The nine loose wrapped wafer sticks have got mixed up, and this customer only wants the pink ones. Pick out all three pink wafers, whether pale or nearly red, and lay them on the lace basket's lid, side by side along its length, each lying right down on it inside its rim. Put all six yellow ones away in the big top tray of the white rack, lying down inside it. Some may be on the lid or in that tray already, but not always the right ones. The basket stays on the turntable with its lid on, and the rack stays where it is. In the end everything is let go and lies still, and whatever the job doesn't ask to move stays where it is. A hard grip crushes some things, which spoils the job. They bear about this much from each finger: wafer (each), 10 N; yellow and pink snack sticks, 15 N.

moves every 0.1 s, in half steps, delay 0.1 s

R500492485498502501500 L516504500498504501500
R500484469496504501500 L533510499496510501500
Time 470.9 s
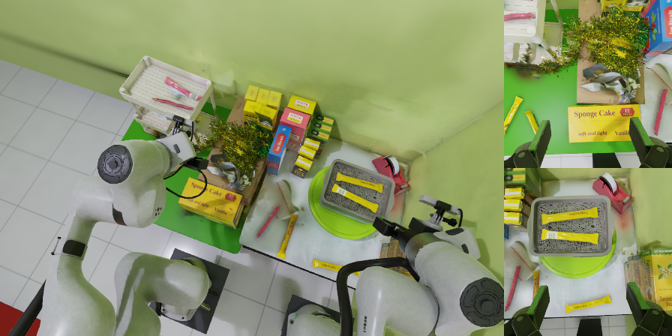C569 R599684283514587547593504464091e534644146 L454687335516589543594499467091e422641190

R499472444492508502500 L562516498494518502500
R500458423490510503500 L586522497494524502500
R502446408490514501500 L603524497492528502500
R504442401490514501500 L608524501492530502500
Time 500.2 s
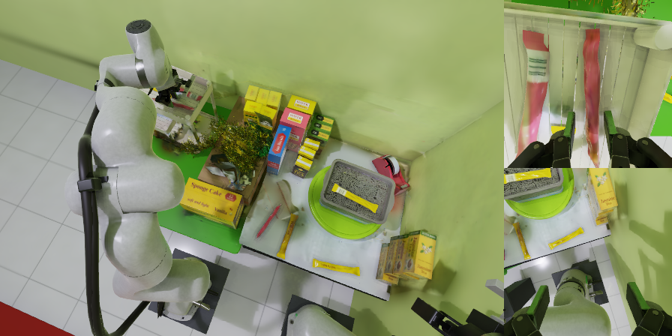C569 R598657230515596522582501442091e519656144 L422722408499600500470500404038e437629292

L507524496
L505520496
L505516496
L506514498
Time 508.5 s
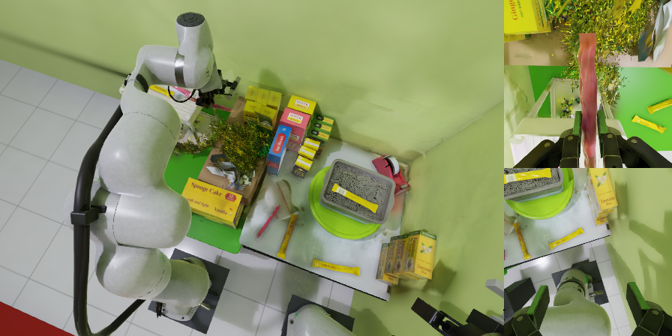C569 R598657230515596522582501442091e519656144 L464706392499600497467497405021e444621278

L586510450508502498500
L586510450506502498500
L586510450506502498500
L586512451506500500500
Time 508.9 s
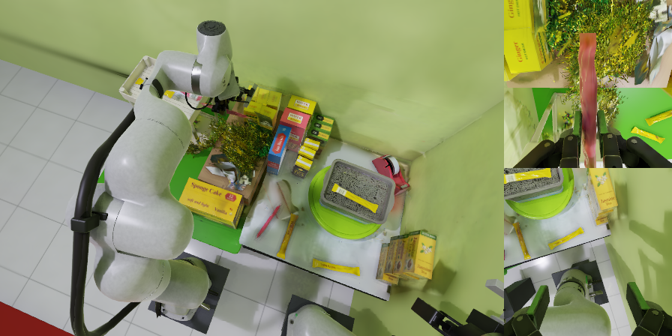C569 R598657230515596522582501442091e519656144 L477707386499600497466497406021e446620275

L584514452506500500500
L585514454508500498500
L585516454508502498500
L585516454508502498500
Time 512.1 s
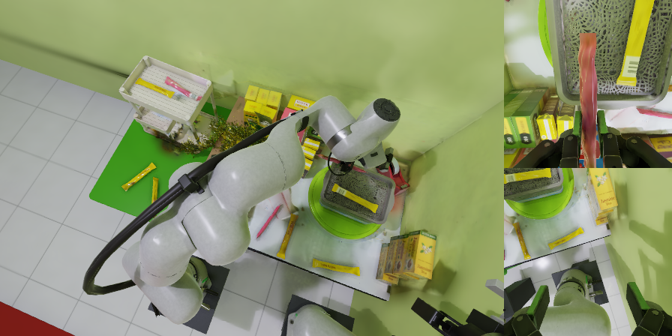C569 R598657230515596522582501442091e519656144 L581721341500600500462500407021e479635282

L602518462500502500500
L600526462
L596534463
L572530474
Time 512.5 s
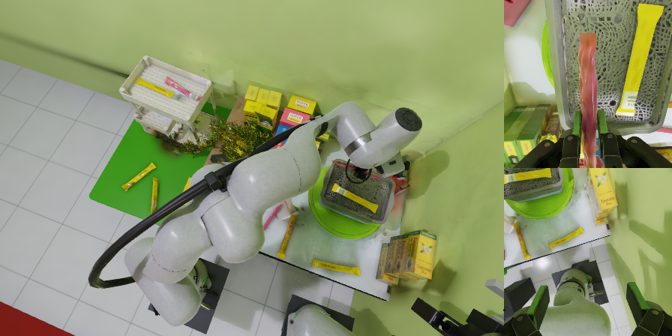C569 R598657230515596522582501442091e519656144 L594724336500600500462500408021e487641283

L553542483
L537548490
L529550492
L523548494
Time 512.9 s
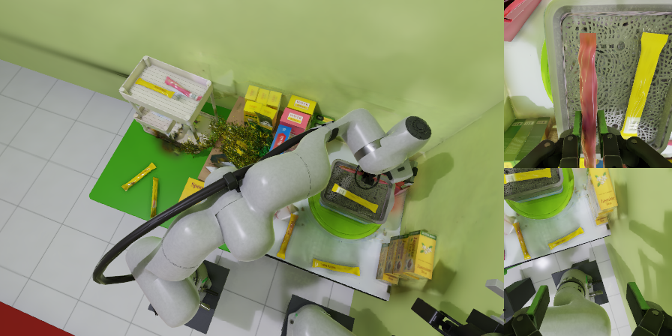C569 R598657230515596522582501442091e519656144 L600729333499600500462499408021e492648285

L521542492
L521534494
L519528495
L519524495
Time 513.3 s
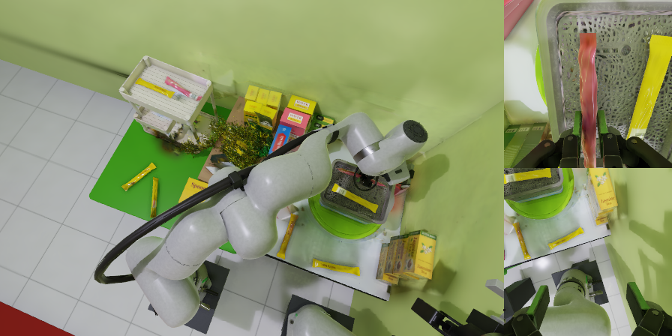C569 R598657230515596522582501442091e519656144 L601735333498600499462498407021e494650286

L517522493
L517524493
L517526493
L515526494
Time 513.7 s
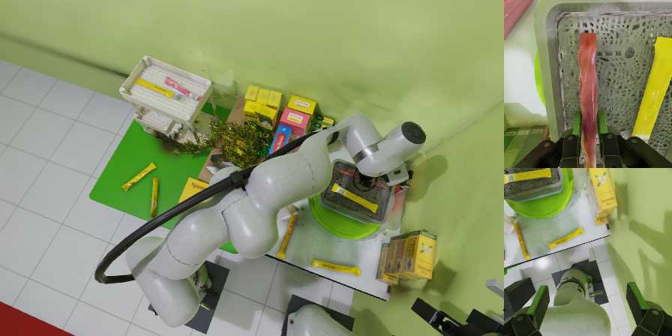C569 R598657230515596522582501442091e519656144 L601737333498600498462498407021e495651286

L514520492
L512514492
L512510492
L512508492
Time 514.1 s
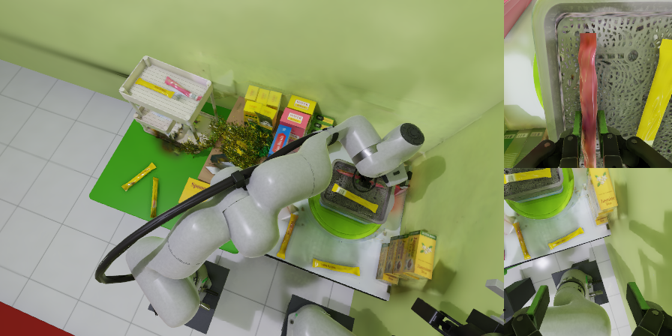C569 R598657230515596522582501442091e519656144 L602739333498600498462498407021e495652286

L508508492
L502508493
L497504497
L496500499
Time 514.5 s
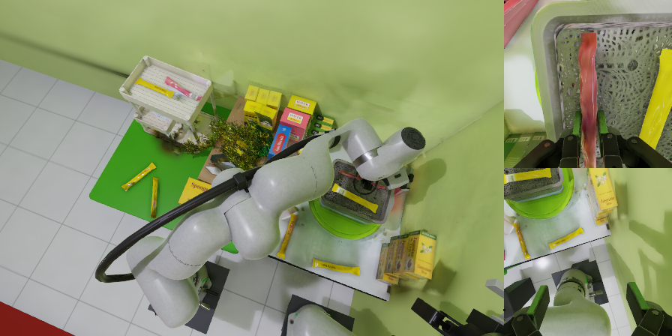C569 R598657230515596522582501442091e519656144 L604740332500600500461500408021e496652285

L494498502
L494498500
L494498500
L493498498
L495498497
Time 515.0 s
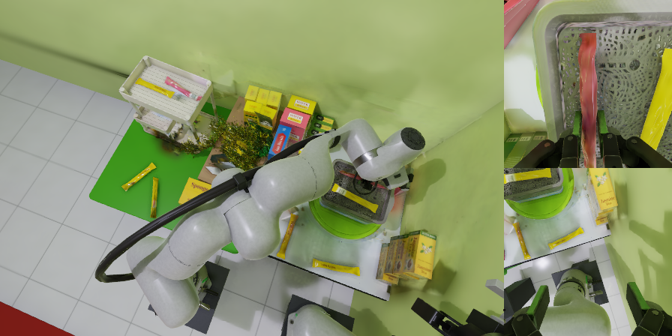C569 R598657230515596522582501442091e519656144 L604740333500600501461501408021e496652285

L497498497
hold
hold
hold
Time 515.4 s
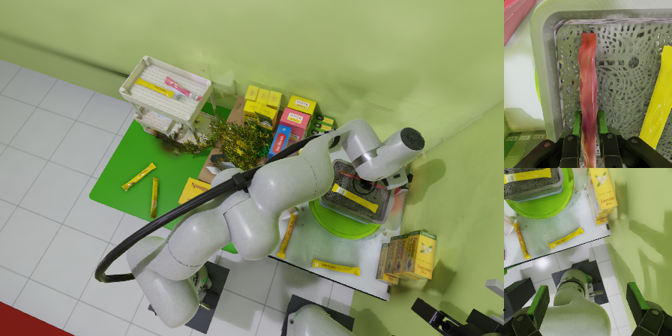C569 R598657230515596522582501442091e519656144 L603740333499600501461500408021e495652285

hold
L501500498498500501515
L501500498498500501515
L501476498498500501513
L502452499
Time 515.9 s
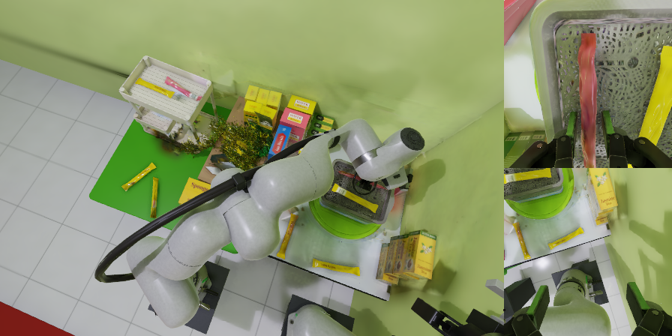C569 R598657230515596522582501442091e519656144 L603740332499600501461500408035e495651285

L495420491
L491396482
L481416460499508502505
L474446445499512502505
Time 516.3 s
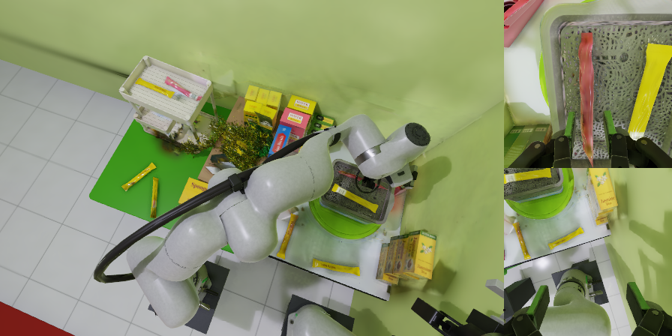C569 R598657230515596522582501442091e519656144 L603731332500600501462501408037e494648284

L475478447499512502500
L471504448499512502500
L474512457499512502500
L479514462498512501500
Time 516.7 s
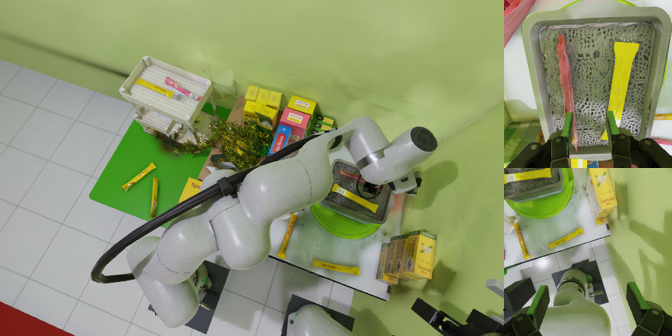C569 R598657230515596522582501442091e519656144 L600727324499600501459500409042e490643280

L483510467499510498500
L489506476499510498500
L490502480499508498500
L493500481499508496500
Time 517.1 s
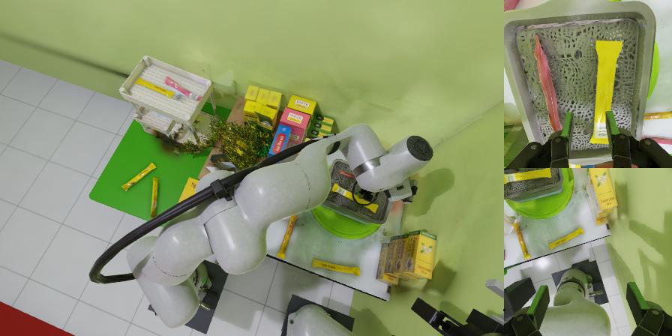C569 R598657230515596522582501442091e519656144 L597729320498600500456499410042e488640279

L495500483499508496500
L495500481499510496500
L495500483499510496500
L497498488499508496500
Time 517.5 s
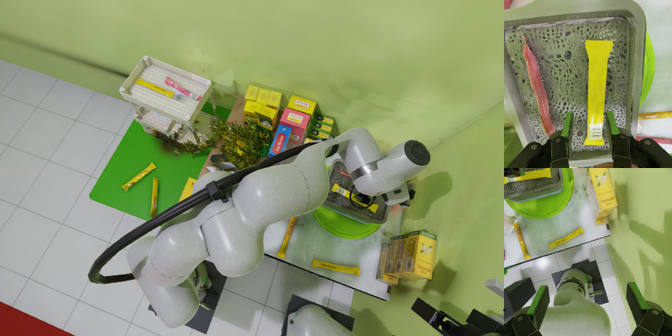C569 R598657230515596522582501442091e519656144 L596730318498600500454499411042e487638278

L500496494499506498500
L503494497
L506494498
L506494498
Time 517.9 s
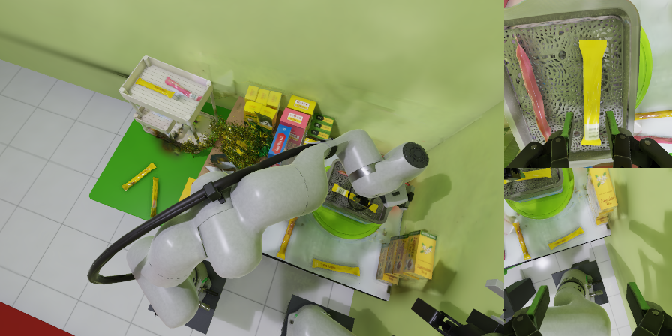C569 R598657230515596522582501442091e519656144 L595730316498600500453499411042e486637277

L506494498
L506494498
L504496501
L502496501
L503498503
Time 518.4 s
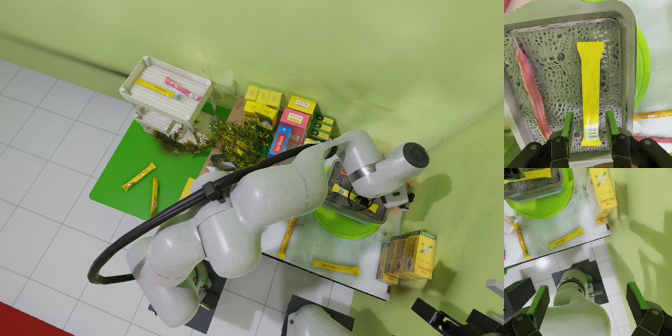C569 R598657230515596522582501442091e519656144 L595730316499600500452499412042e486637277

hold
L502512499500502500500
L501524498500504500500
L501534496500506500500
L499542496
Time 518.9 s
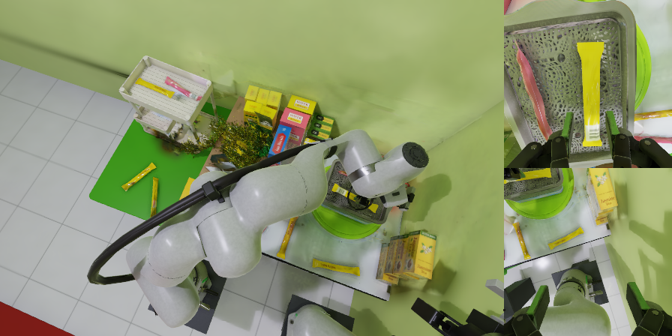C569 R598657230515596522582501442091e519656144 L595730316499600500451500413042e486637277

L499542498
L502538501
L503534503
L505532505
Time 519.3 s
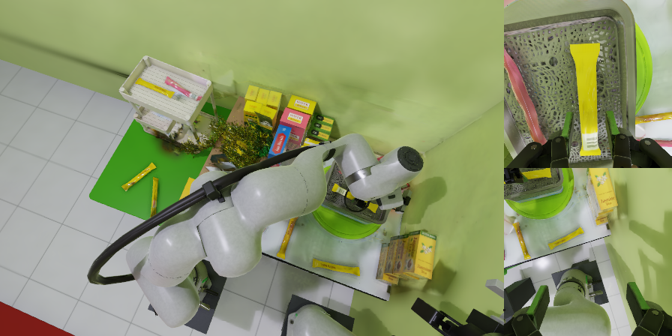C569 R598657230515596522582501442091e519656144 L595735315499600499449499414042e486637277

L505528505
L506528507
L506528507
L504526507
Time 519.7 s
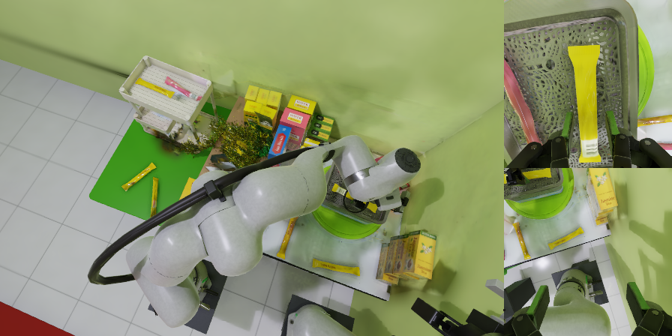C569 R598657230515596522582501442091e519656144 L595737315500600499449499414042e486638278

L504524507
L505520509
L505516509
L505514509
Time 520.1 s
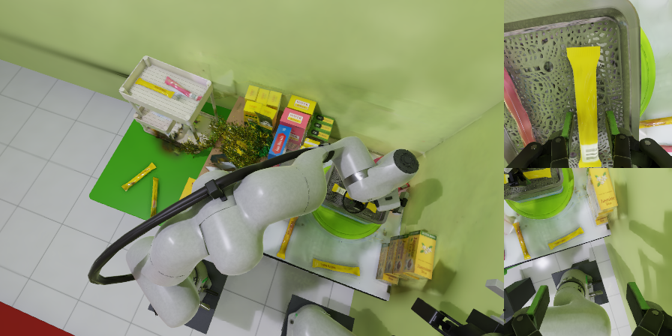C569 R598657230515596522582501442091e519656144 L595739315500600499449499414042e487638278

L505514509
L505514509
L505512509
L504508507
L505502505
